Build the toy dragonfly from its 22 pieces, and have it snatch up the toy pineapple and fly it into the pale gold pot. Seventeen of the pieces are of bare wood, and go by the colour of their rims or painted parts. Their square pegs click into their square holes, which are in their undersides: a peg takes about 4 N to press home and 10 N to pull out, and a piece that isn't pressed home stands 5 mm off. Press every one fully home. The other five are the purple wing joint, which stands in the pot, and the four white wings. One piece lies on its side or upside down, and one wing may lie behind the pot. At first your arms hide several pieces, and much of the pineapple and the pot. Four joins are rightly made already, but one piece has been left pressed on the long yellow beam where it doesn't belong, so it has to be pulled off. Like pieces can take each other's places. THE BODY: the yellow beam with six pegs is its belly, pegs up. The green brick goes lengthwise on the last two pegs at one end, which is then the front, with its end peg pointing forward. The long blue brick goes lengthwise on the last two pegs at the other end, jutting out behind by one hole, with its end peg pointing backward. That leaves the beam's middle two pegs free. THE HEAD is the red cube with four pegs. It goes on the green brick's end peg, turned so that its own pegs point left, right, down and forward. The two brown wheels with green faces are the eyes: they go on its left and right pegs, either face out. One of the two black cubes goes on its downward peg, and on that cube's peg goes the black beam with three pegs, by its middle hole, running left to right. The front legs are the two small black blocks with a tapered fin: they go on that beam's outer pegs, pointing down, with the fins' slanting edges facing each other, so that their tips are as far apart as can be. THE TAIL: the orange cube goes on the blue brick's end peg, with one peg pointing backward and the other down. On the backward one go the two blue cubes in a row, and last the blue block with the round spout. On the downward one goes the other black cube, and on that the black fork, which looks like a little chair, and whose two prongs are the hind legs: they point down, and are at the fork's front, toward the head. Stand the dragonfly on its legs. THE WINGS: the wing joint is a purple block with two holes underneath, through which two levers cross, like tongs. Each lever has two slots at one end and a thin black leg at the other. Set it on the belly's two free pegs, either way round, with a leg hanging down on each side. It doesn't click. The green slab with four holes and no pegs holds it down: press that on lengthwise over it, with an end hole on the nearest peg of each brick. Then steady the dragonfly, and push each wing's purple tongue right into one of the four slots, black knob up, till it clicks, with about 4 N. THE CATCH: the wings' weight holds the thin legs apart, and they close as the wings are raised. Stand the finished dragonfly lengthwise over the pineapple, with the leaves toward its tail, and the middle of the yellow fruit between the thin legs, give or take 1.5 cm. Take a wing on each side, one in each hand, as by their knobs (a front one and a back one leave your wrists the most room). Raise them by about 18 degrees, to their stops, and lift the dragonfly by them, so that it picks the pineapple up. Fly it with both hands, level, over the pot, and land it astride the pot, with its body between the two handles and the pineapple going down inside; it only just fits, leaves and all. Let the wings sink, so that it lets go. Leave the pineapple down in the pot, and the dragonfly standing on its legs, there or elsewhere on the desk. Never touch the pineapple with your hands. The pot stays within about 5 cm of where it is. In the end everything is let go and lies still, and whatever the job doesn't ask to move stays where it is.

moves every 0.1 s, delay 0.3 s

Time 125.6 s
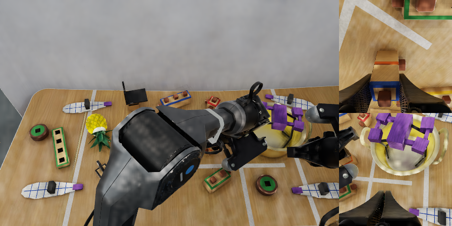C553 R575631321477585546597521511002 L532656342482595527417500445031

L499497501
L500497501
L500497501
L500498501
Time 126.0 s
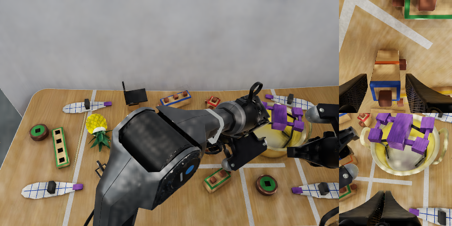C553 R575631321477585546597521511002 L532656342482594527416500445049

L500498501
L501498501
L500498501
L500498501
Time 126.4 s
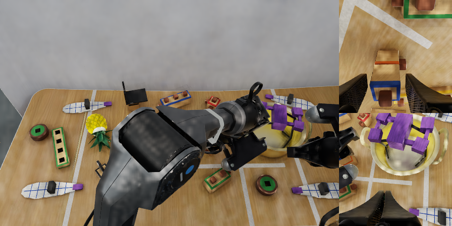C553 R575631321477585546597521511002 L532656342482594527416500446049

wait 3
L501496499
L500493499
L501486497
L502481494
L496473493
L491468492498500500500
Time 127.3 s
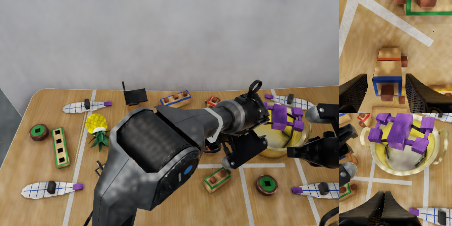C553 R575631321477585546597521511002 L533655343483594528416501446049

L475469488497500500512
L462471484497499500512
L446481473497498502506
L436490463497497503500
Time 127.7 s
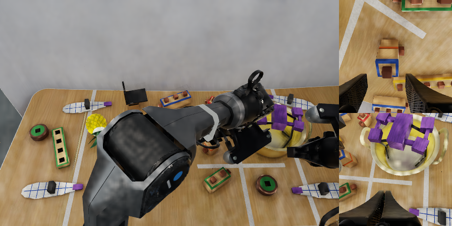C553 R575631321477585546597521511002 L532645342484595528416502446052

L436503454497497505500
L440512451498498505500
L458525455500501504500
L472534462502503503500
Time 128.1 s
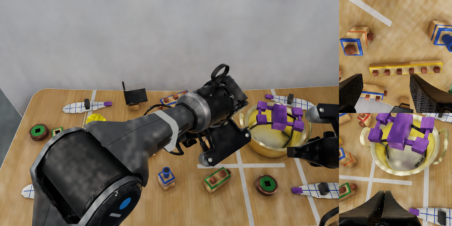C553 R575631321477585546597521511002 L515637334484595527417502444061

L492537473503505501500
L504537480503507500500
L508526489502505499500
L507518493501504500500
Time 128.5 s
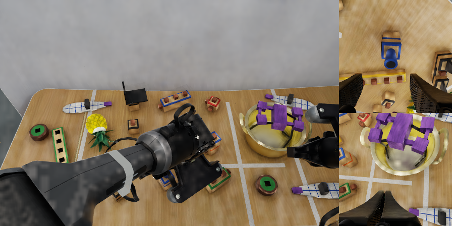C553 R575631321477585546597521511002 L500645318480595525417497444061

L503511496
L499508497
L498507497
L497507497
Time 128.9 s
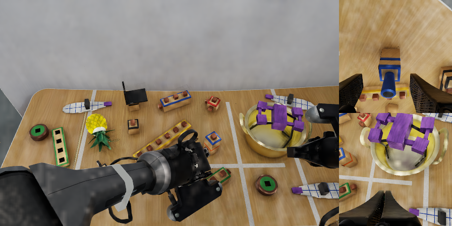C553 R575631321477585546597521511002 L503651315484594530414502449061

L497507497499501503500
L497507497499501503500
L498505498
L499503499
hold
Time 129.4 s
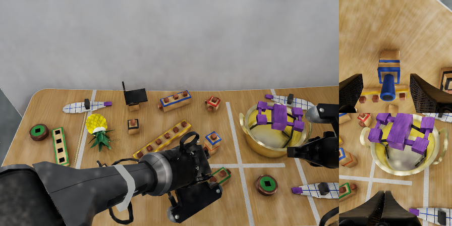C553 R575631321477585546597521511002 L503652315483594529414501449061

hold
hold
hold
L499505501500499500494
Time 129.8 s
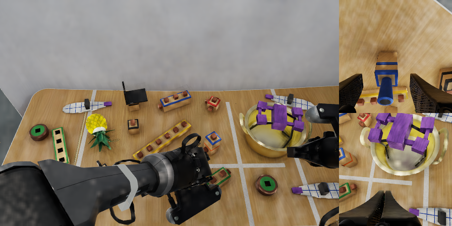C553 R575631321477585546597521511002 L502653314482594529414499449061

L499511503500499500495
L497518506
L496522508
L495521508
L496519507
L497514506
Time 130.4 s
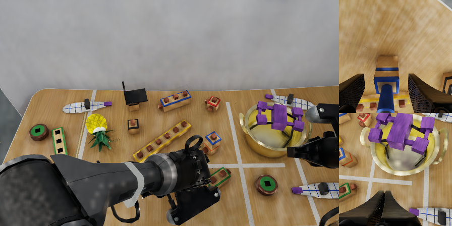C553 R575631321477585546597521511002 L502657315482594529414499450056

L497511505
L497506504
L498503502
L498501501
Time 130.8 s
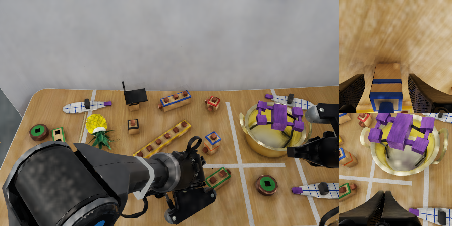C553 R575631321477585546597521511002 L502663317483594529413500450056

L498500501
L498500501
L498500501
L499500500500499500462
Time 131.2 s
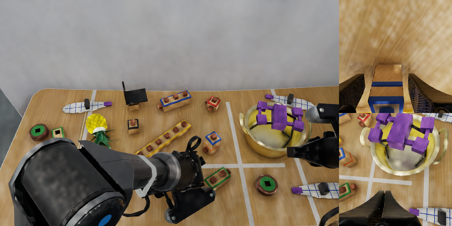C553 R575631321477585546597521511002 L501665318483594529414500450056

L499500500500500500462
L499500500500500500477
L499500500500500500489
L499500500500500500489
L500500500500500500489
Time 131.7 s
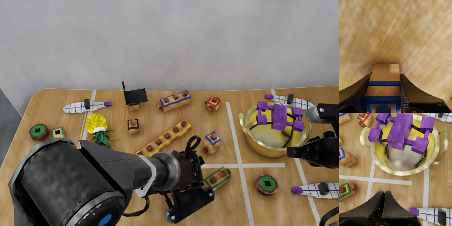C553 R575631321477585546597521511002 L501665318483594529414500449030

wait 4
R501500499 L500497500
R503499499500501499500 L500494500
R505498499 L499488501
R506498499501502498500 L499482501
R505498499 L505474507501498500490
R504498500 L512469513502498499490
R503498500 L523466524502497499490
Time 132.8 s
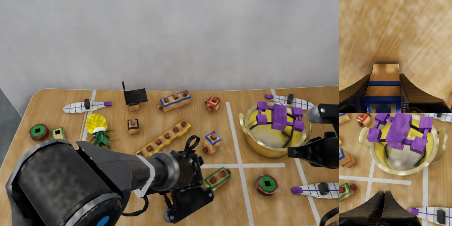C553 R575631321477585547597521510002 L501664317482594529413499450030

R502498500 L533465531
R502498500 L544465538501498500490
R502498500 L551468540
R502498500 L552471537499498500490
